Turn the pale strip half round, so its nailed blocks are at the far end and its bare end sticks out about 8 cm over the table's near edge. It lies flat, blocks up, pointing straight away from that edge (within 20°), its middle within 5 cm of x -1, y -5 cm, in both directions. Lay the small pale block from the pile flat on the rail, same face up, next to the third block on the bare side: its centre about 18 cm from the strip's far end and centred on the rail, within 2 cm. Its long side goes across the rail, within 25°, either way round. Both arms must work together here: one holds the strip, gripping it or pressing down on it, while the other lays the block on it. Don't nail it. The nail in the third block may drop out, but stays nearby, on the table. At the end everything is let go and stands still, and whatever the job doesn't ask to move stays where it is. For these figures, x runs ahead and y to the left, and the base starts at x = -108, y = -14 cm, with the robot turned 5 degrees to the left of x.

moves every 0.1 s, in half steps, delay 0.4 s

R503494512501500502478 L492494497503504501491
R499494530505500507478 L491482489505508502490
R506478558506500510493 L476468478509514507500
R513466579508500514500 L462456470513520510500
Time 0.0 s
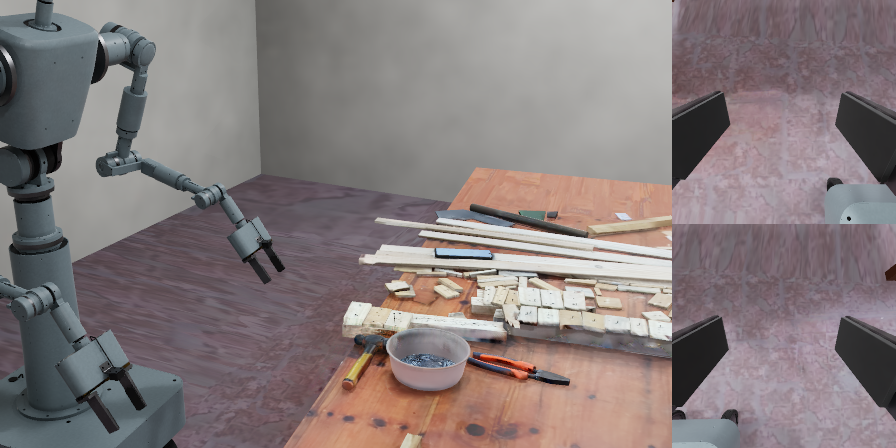C520 R388745606551583477462498408088e266673654 L452749805554582479462501408088e331671860 E500540

R520456598509500518500 L454446462515526511500
R522448608510500520500 L447440459518530512500
R525444613510500520500 L447436455518530512500
R525446613510500520500 L447438455518530512500
R527446614512500519500 L448438457518530512500
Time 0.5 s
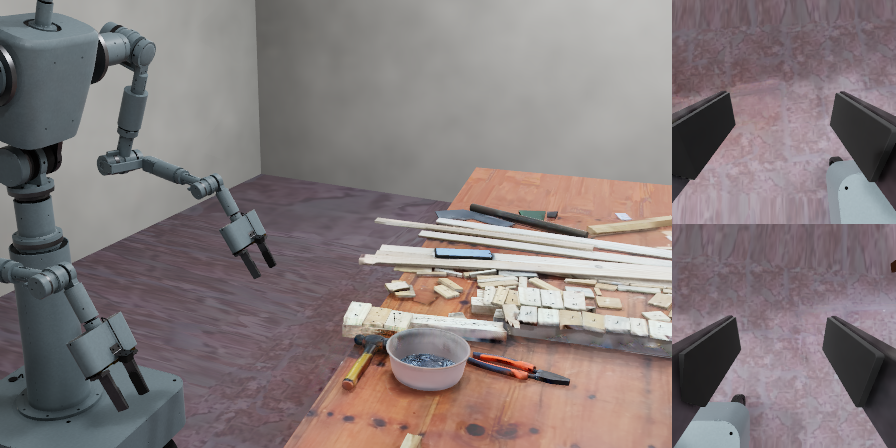C520 R389739617542588480463497407067e272673658 L443743801545587481451506413079e333671862 E500540

R525446613512500519500 L446438457518528512500
R525444613510498520500 L447438455516528513500
R523444614511498521500 L447438455516530513500
R525444615510500520500 L447438455518530512500
R525444615510500520500 L447438455518530512500
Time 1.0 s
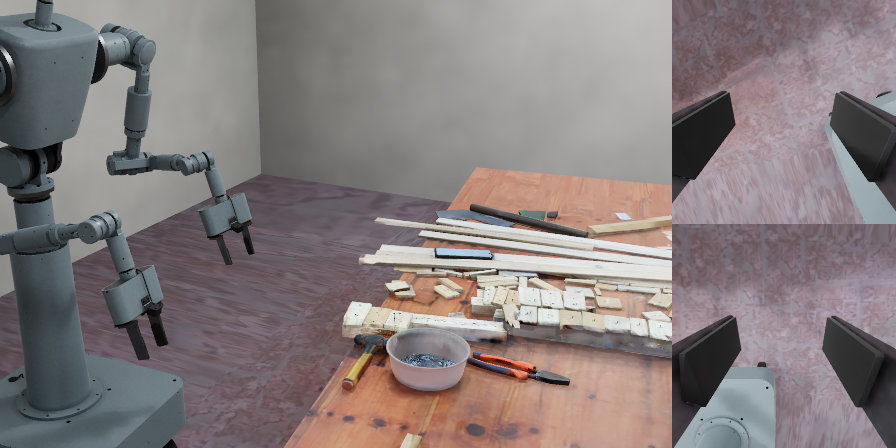C520 R395724646524596488463498407067e293671669 L425728792526596489428512432079e343673859 E500540

R523444614511498521500e585456517 L447438455516530513500
R523444614511498521500e583452512 L447438455517530515500
R523444609510498520500 L447438455519530514500
R520442613510498520500 L447438455518528512500
R516448604510498520500 L453446459513526512500
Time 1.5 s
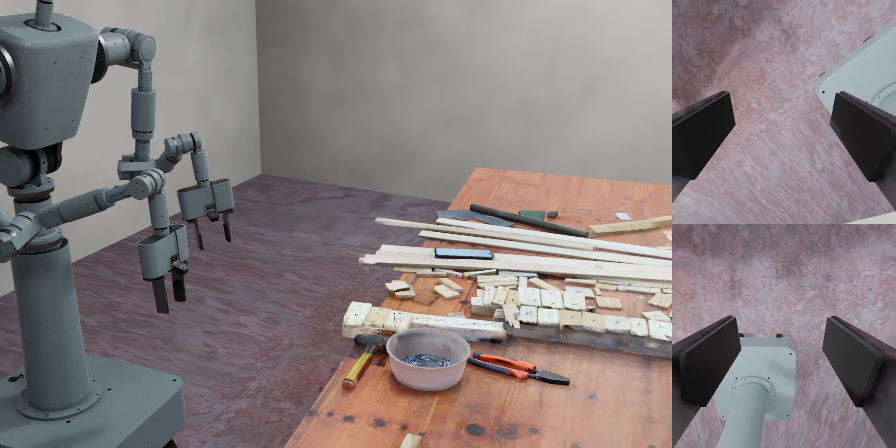C520 R402707679502600498464499407067e318660681 L407711780509600503409509459079e356674841 E500540

R515456591509498518500e561440516 L459454463513524510500
R509470563505500513500e543460500 L473468476509516505500
R504482535502500506500 L487480484503508503500
R498492520 L497490493
R494500511 L502496495
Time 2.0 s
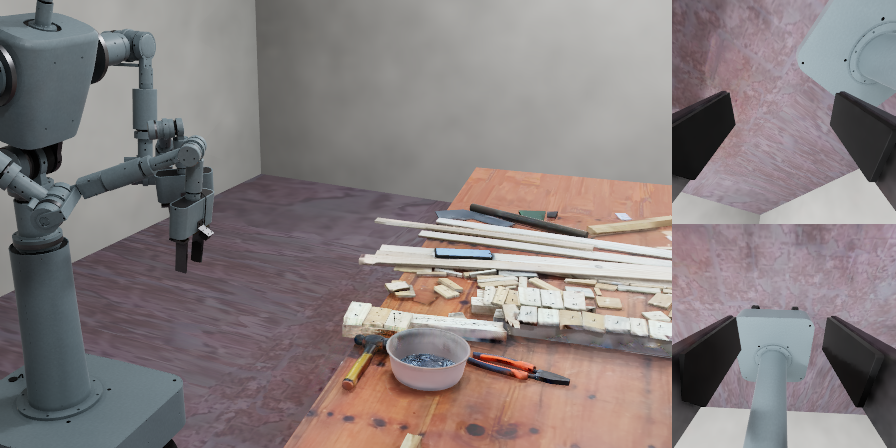C520 R407695703486599505465500406067e335647688 L392697772498598518402502482079e363671822 E500540

R494502507 L504498498
R494502507 L504498498
R494502507 L504498498
R494502507 L504498498
R495502504
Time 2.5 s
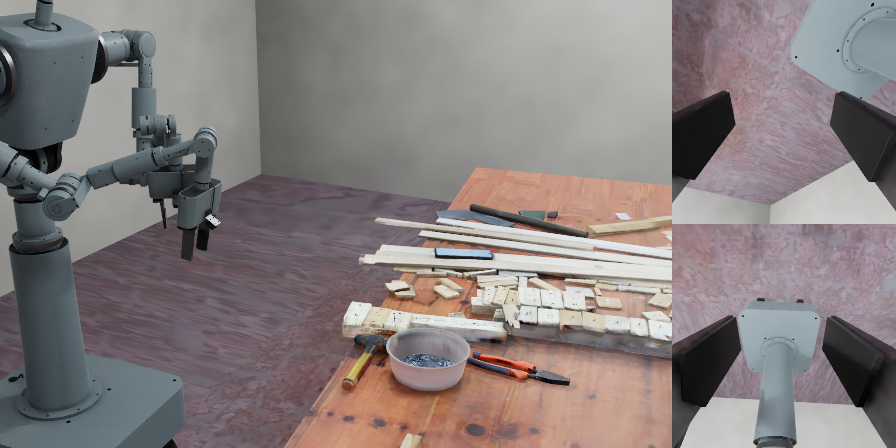C520 R409691709483598506465500406067e341641688 L389694769497598521401499488079e364670815 E500540

R497500503
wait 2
B505499500
B510499500
B515498501
B518497501
B519497501
B519497501
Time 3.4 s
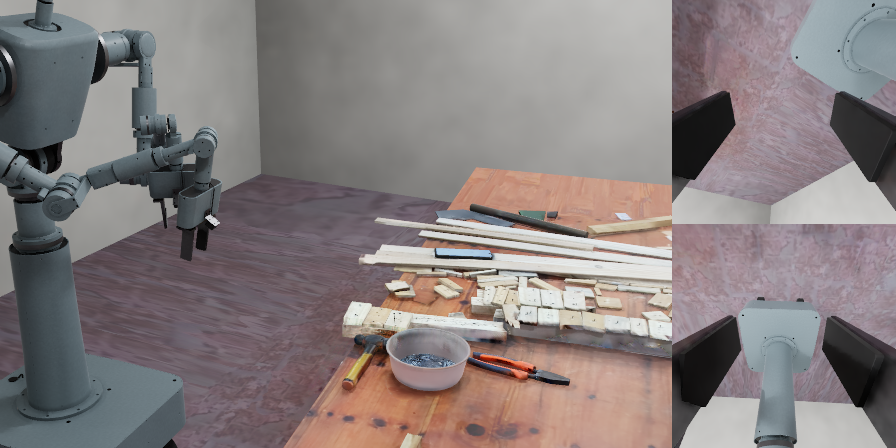C520 R408691709482598506465500406067e341641688 L389694768497598521401500488079e364669815 E500540

B519497502
B519497502
B519497502
B519497502
B519497502
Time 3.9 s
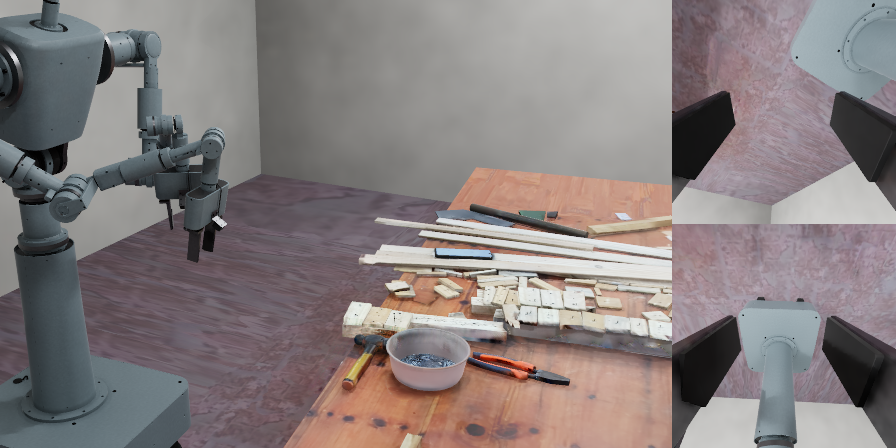C520 R413691706482598506465500406067e346641685 L395694766497598521401500488079e369669813 E500540

B519497502
B519497502
B519496502
B519496502
B519496502
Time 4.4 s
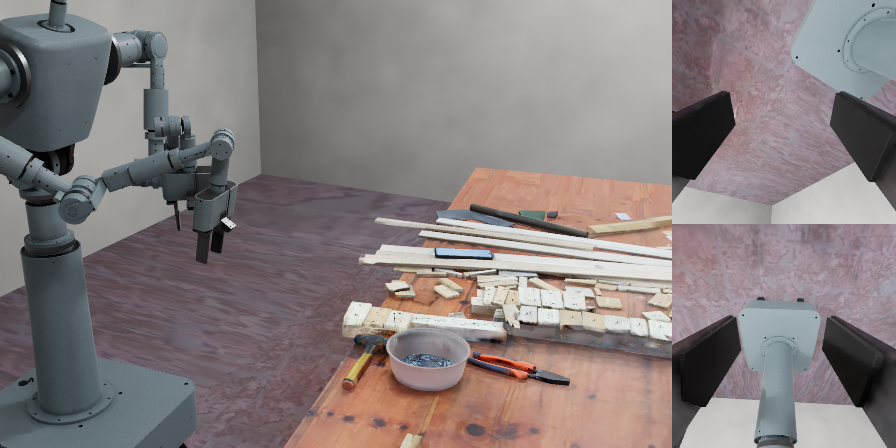C520 R419691704482598506466500406067e352641683 L400694763497598521401500487079e374669810 E500540

B519497502
B519497502
B519497502
B519497502
B519497502
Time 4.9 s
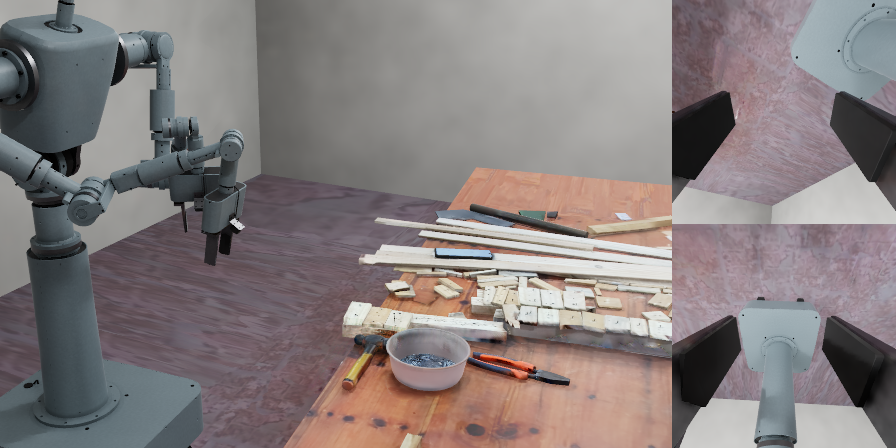C520 R426691701482598506466500406067e358641679 L406694760497598521401500487079e380669807 E500540

B519497502
B519497502
B519497502
B519497502
B519497502
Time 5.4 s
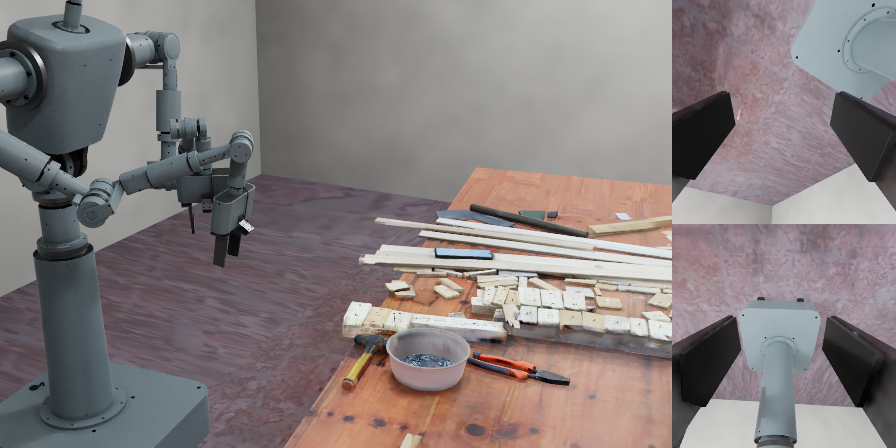C520 R431691699482598506466500406067e364641677 L411694758497598521401500486079e385669804 E500540

B519496502
B519496502
B519496502
B519497502
B519497502
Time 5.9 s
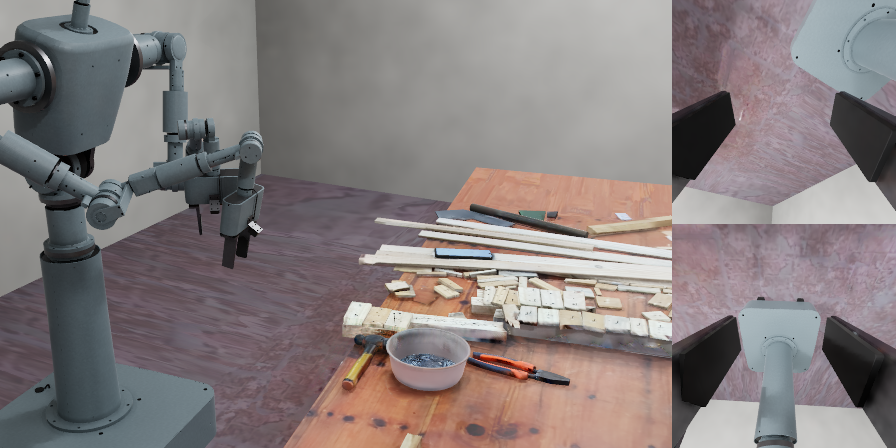C520 R437691696482598506467500406067e370641674 L417694755497598521401500486079e390669802 E500540

B519497502
B519497502
B519497502
B519497502
B519497502
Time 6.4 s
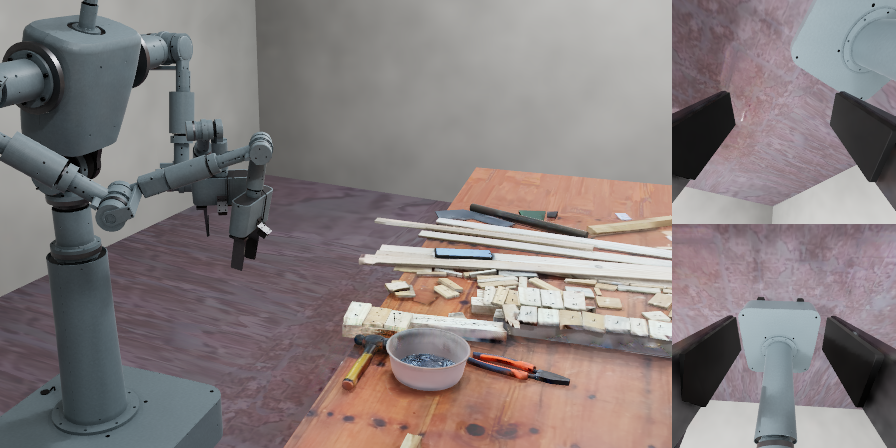C520 R442691694482598506467500406067e376641671 L422694753497598521401500486079e396669799 E500540

B519497502
B520497502
B519497502
B519496502
B519496502
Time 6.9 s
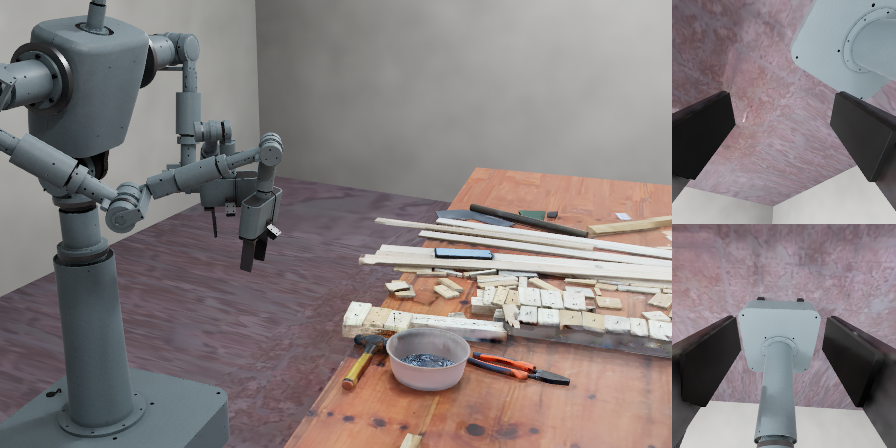C520 R448691691482598506468500405067e382641668 L428694750497598521401500485079e401669796 E500540

B519496502
B519497502
B519497502
B519497502
B519497503
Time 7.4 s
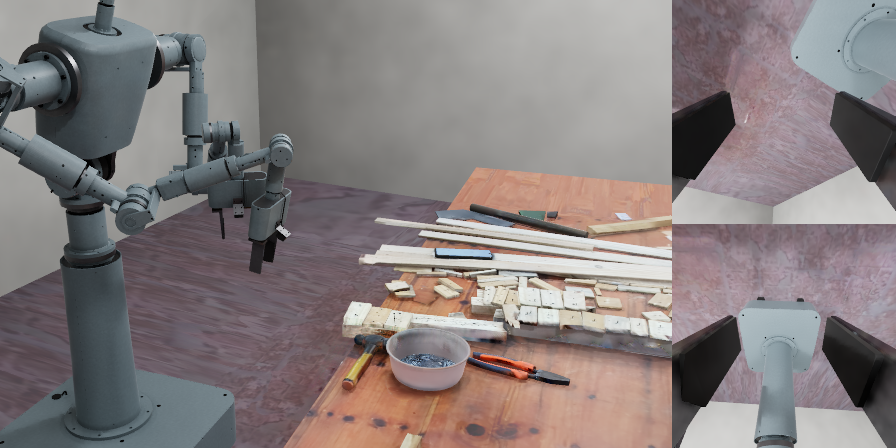C520 R454691689482598506468500405067e388641666 L433694748496598521401500485079e407669794 E500540

B519497503
B520497502
B519497502
B519497502
B519497502
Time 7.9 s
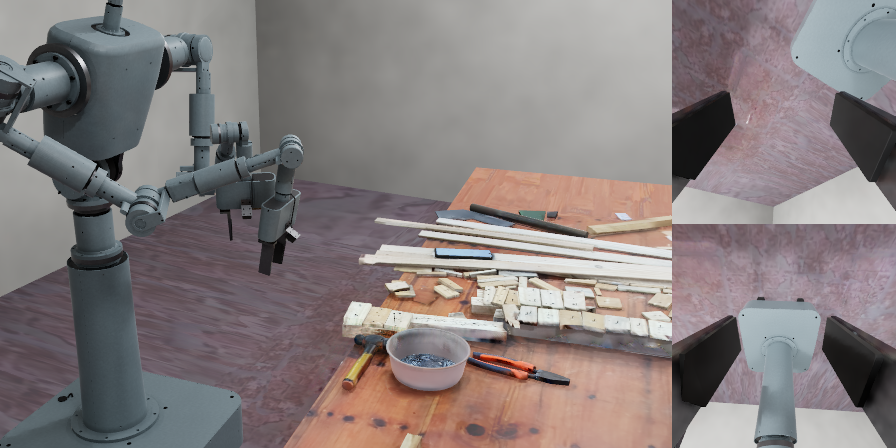C520 R461691686482598506468500405067e394641663 L440694745496598521401500484079e413669791 E500540

B519496502
B519496502
B519496502
B519497502
B519497502
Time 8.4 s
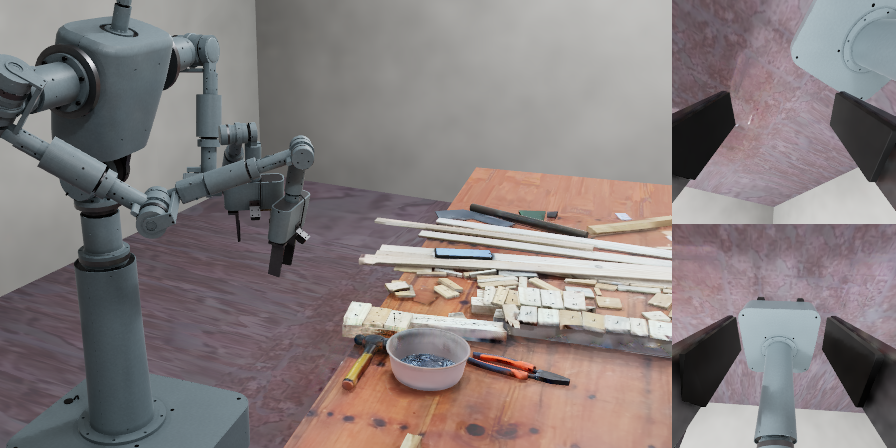C520 R467691684482598506469500405067e400641660 L445694743496598521401500484079e418669788 E500540

B519497502
B519497502
B519497502
B519497502
B519497502
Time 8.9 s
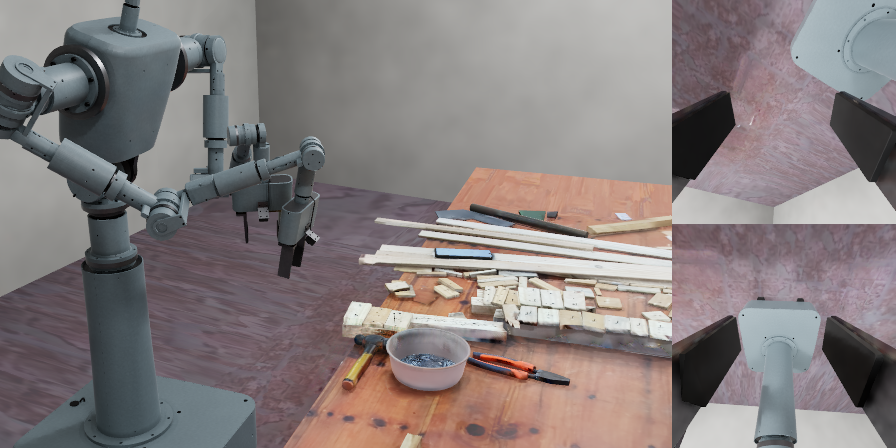C520 R472691682482598506469500405067e406641658 L450694740496598521401500483079e423669786 E500540

B519497502
B520496502
B520496502
B520496502
B519497502
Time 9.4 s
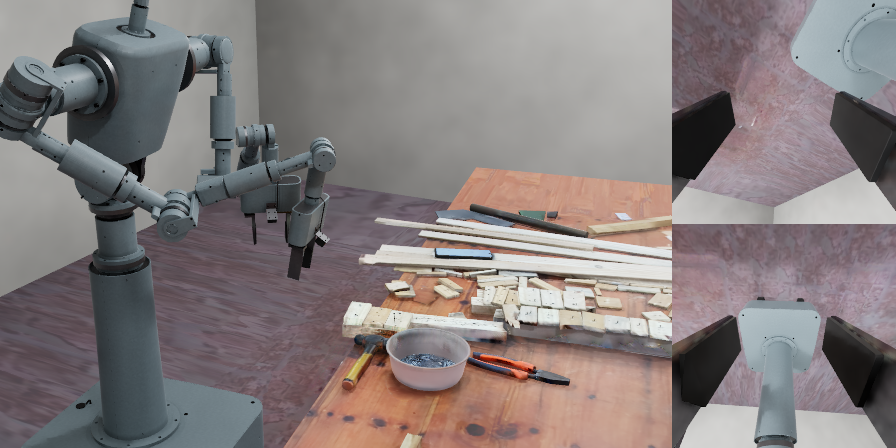C520 R478691679482598506470500405067e412641655 L457694738496598521401500483079e429669783 E500540

B519497502
B519497502
B519497502
B519497502
B519497502
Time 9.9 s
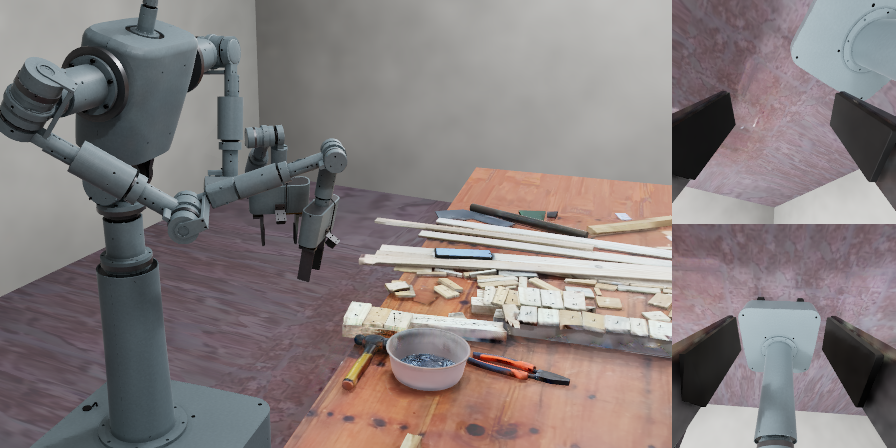C520 R484691677482598505470500405067e418641652 L462694735496598521402500483079e434669781 E500540

B519497502
B519496502
B519496502
B519496502
B519497502
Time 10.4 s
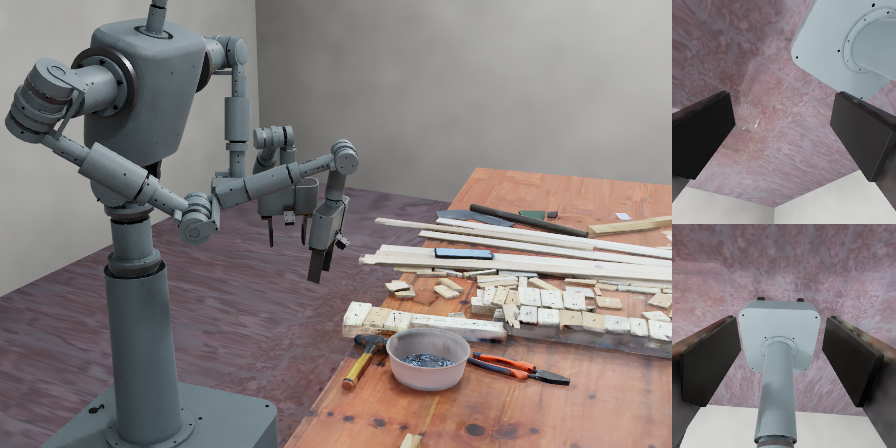C520 R490691675482598505470500404067e424641650 L467694733496598521402500482079e439669778 E500540

B519497502
B519497502
B519497502
B519497502
B519497502
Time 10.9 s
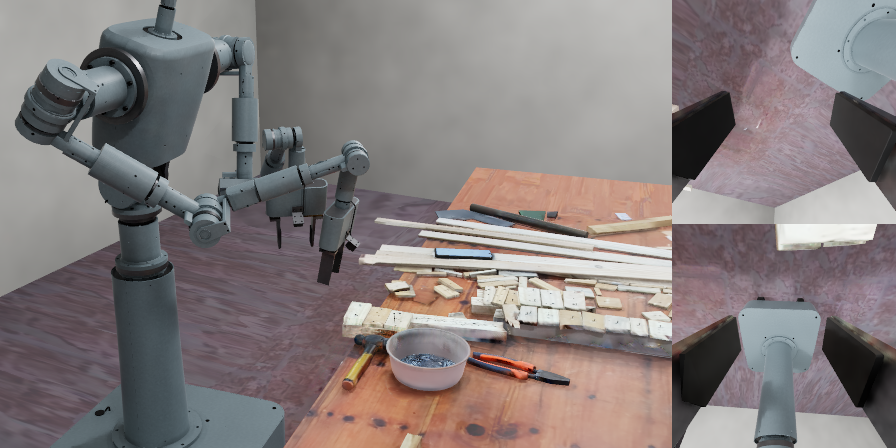C520 R496691672482598505471500404067e430641647 L474694730496598521402500482079e445669775 E500540

B519497502
B519497502
B519496502
B519496502
B519496502
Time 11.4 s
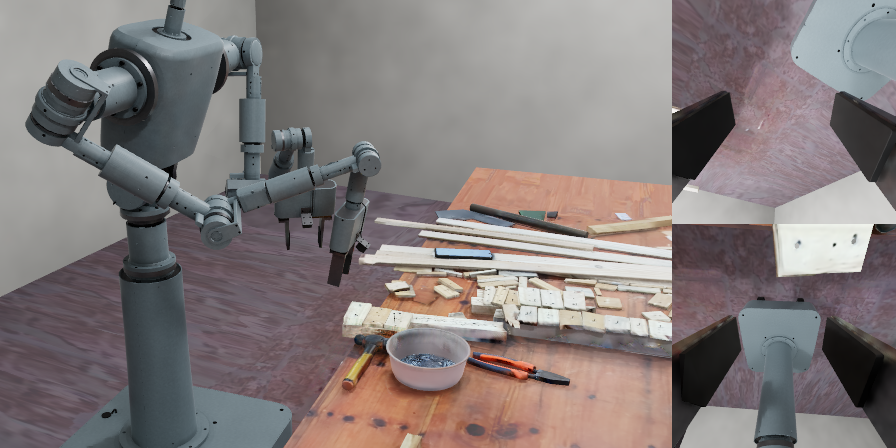C520 R502691670482598505471500404067e436641645 L479694728496598521402500481079e450669773 E500540

B519497502
B519497502
B519497502
B519497502
B519497502
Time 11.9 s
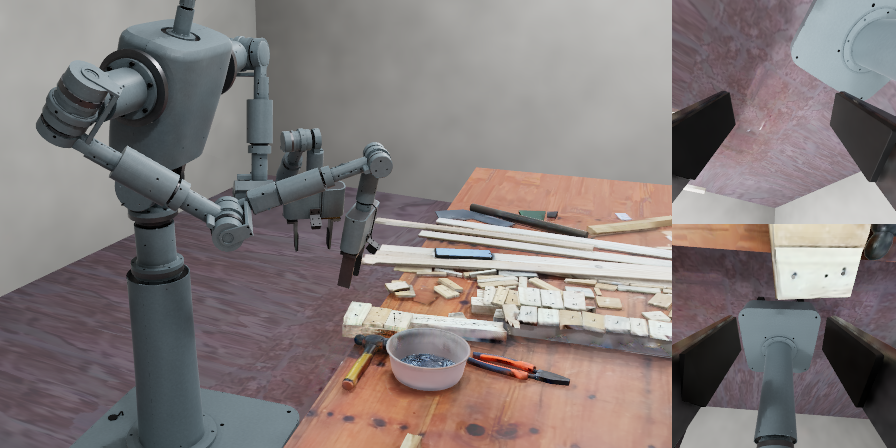C520 R507691668482598505472500404067e442641642 L484694726496598521402500481079e456669771 E500540

B519497503
B519497502
B519496502
B519496502
B519496502
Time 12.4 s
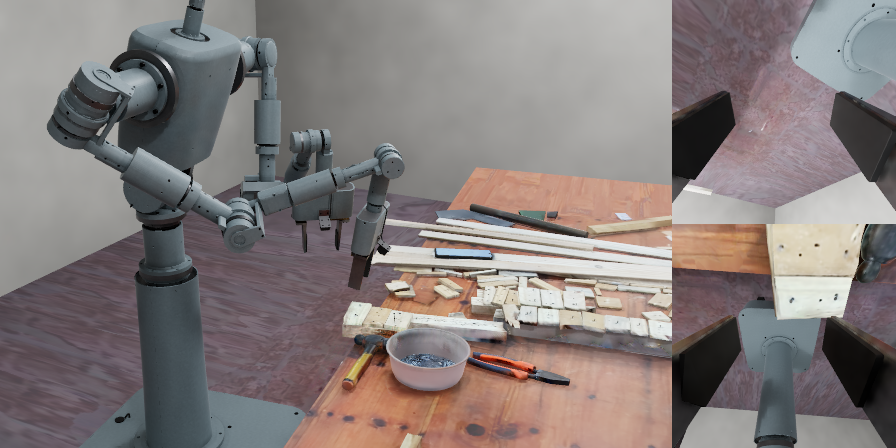C520 R513691666482598505472500404067e448641640 L490694724496598521402500480079e461669768 E500540

B519497502
B519497502
B519497502
B519497502
B519497502
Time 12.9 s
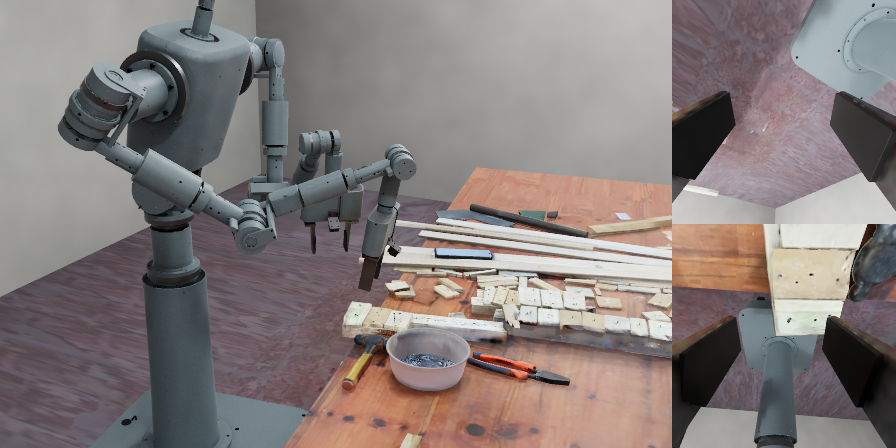C520 R520691663482598505473500404067e455641637 L496694721495598521402500480079e467669766 E500540

B519497502
B519497502
B519497502
B519496502
B519496502
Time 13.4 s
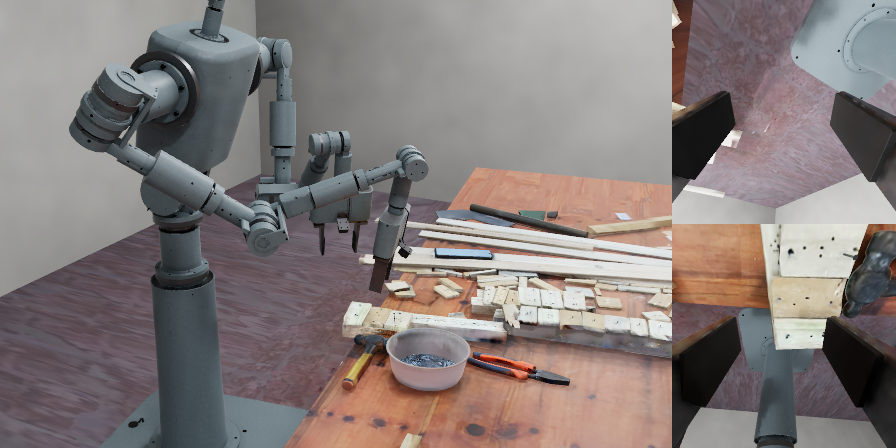C520 R526691661482598505473500404067e461641635 L502694719495598521402500480079e473669763 E500540

B519496502
B519497502
B519497502
B519497502
B519497502
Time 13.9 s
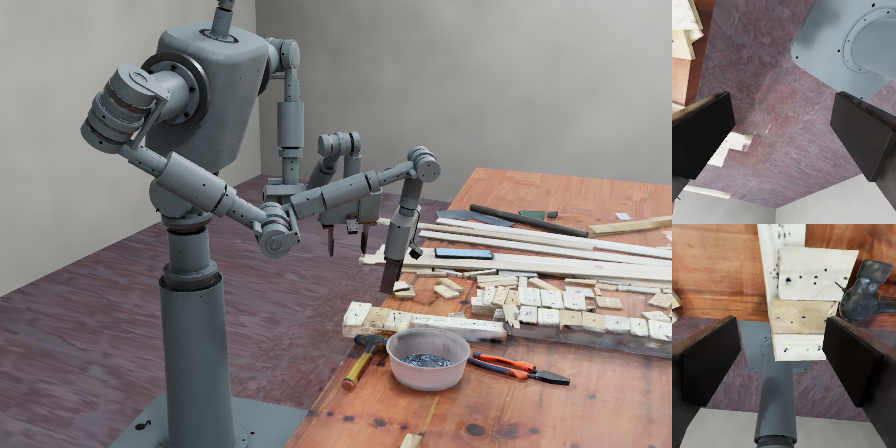C520 R531691659482598505473500404067e466641633 L507694717495598521402500479079e478669761 E500540

B519497502
B519497502
B519497502
B519496502
B519496503
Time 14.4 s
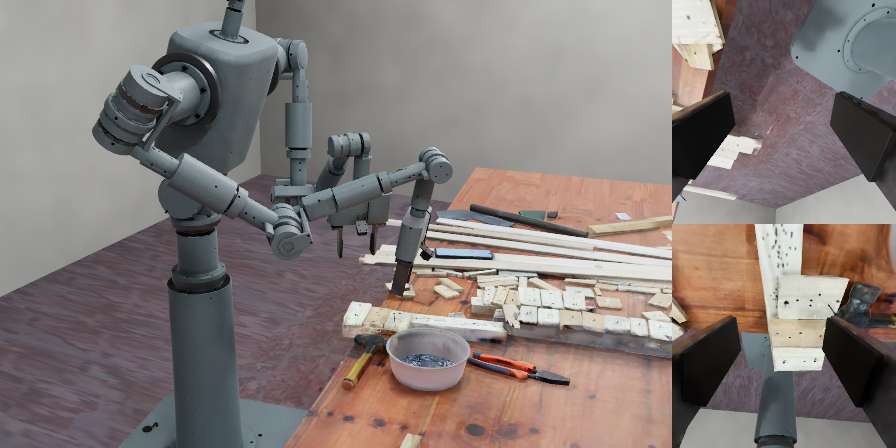C520 R537691657482598505474500403067e472641630 L513694715495598521402500479079e484669759 E500540

B519496502
B519497502
B519497502
B519497502
B519497502
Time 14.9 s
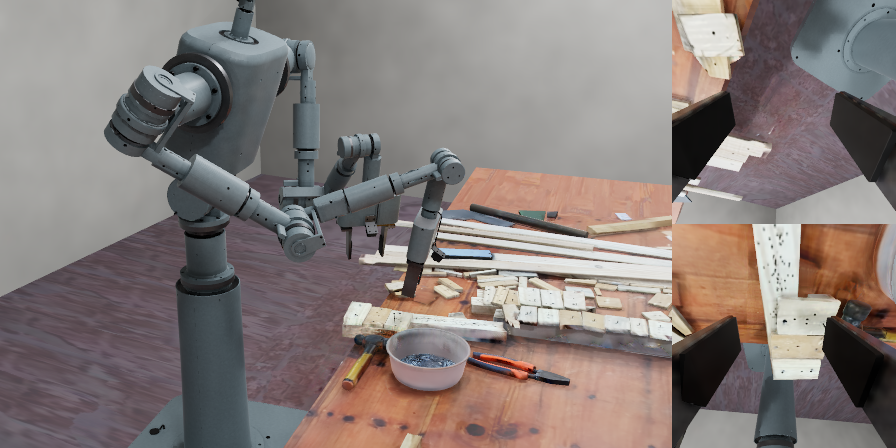C520 R543691655482598505474500403067e478641628 L519694713495598521402500478079e489669757 E500540

B519497502
B519497502
B519497502
B519497502
B519496502
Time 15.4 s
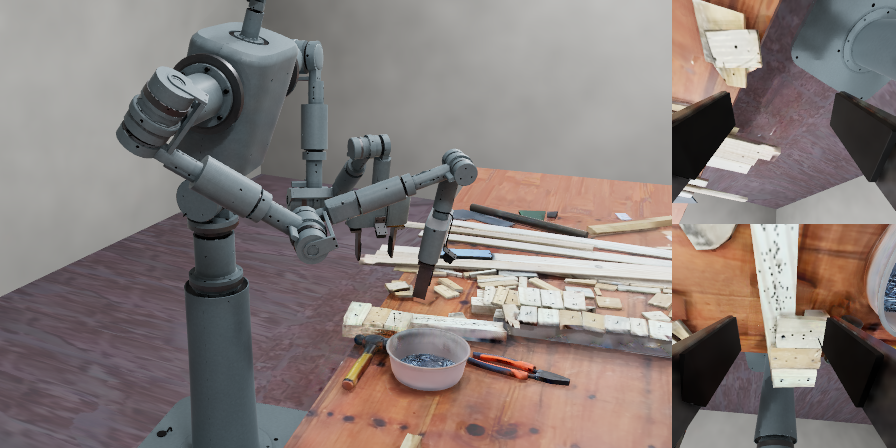C520 R549691653482598505475500403067e485641626 L525694710495598521402500478079e495669754 E500540

B519496502
B519496502
B519497503
B519497502
B519497502
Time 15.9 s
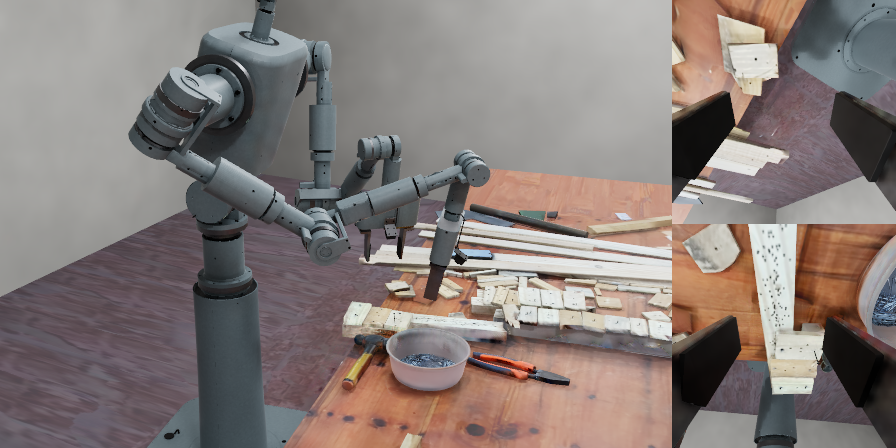C520 R555691651482598505475500403067e491641623 L530694708495598521403500477079e500669752 E500540

B519497502
B519497502
B519497502
B519497502
B519497502
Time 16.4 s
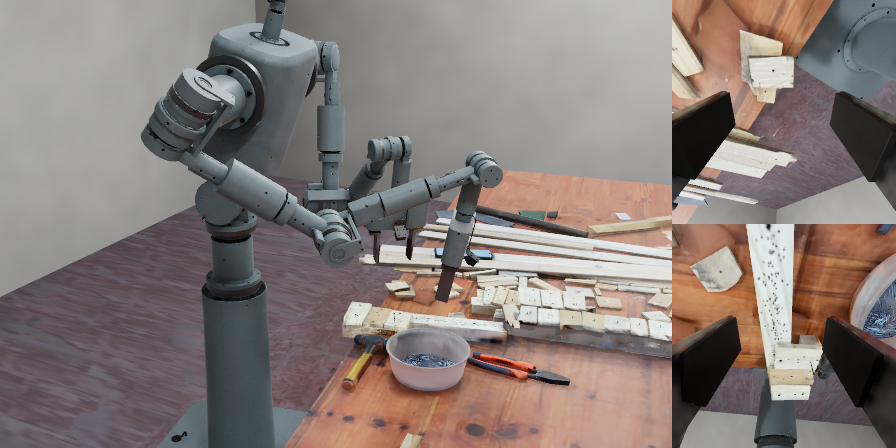C520 R561691649482598504476500403067e497641621 L536694706495598521403500477079e506669750 E500540

B514497502
B509498501
B505498501
hold
hold
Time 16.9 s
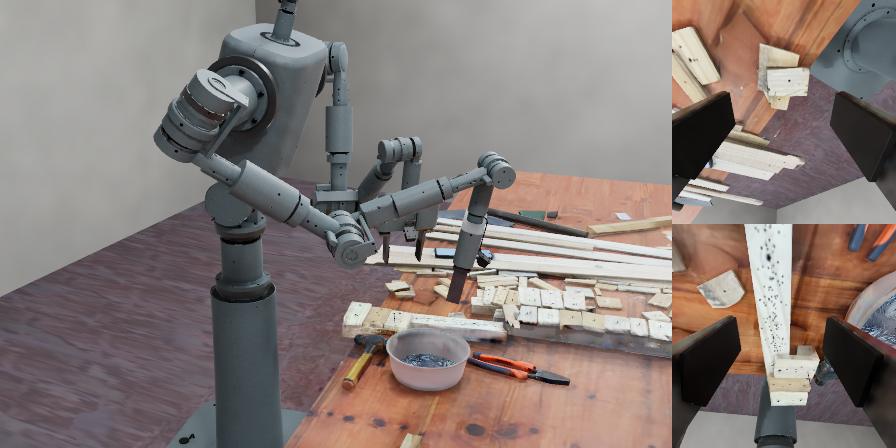C520 R567691647482598504476500403067e503641619 L542694704495598521403500477079e511669748 E500540

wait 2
R499508502501500502495 L497508503
R498516507499500502495 L493514506
R496538509 L488532510
R494560514 L485550513
R491564513500498500500e490518486 L485554513
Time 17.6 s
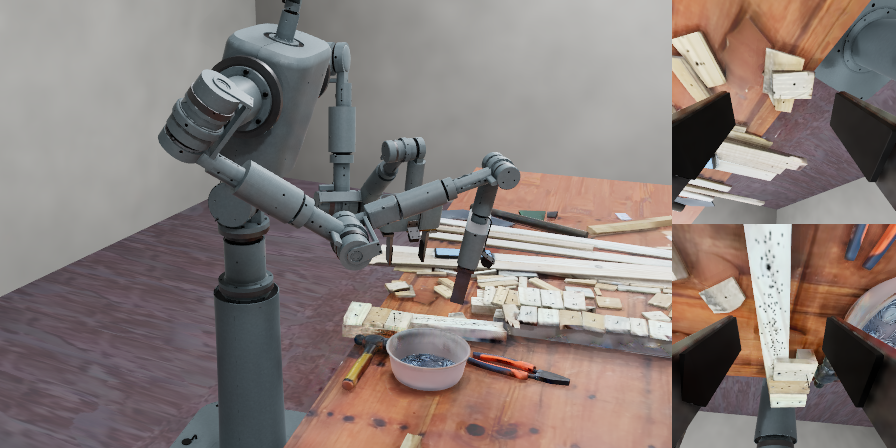C520 R569692647481598504476500403064e504642618 L544694704495598520403500476079e512670749 E500540

R492560508e495514481 L486552510
R496552501 L491544507
R498544499 L497538505
R498536501 L499530502
R498528501 L499524502
